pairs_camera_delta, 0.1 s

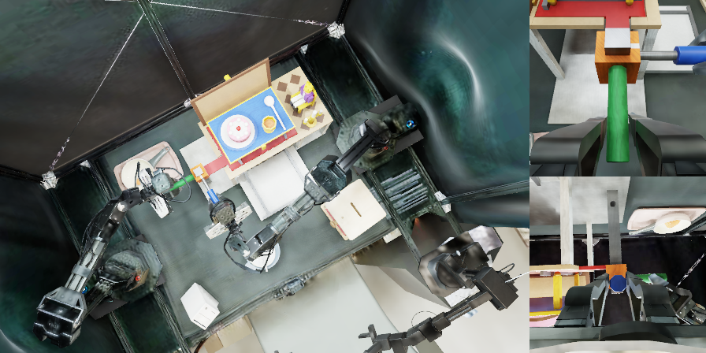R -157 68 1269, -51 -70 50, -84 52 -13, 19. L -269 26 1269, 61 -25 75, 50 86 -12, 18. Camera 1459, 0 -14 -99

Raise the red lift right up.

R: position x=-2 y=-3 z=+0 rotation rx=+0.0 ry=+0.0 rz=+0.6 grip=-13 | L: position x=+0 y=-2 z=-4 rotation rx=+0.4 ry=+0.3 rz=+0.5 grip=-5
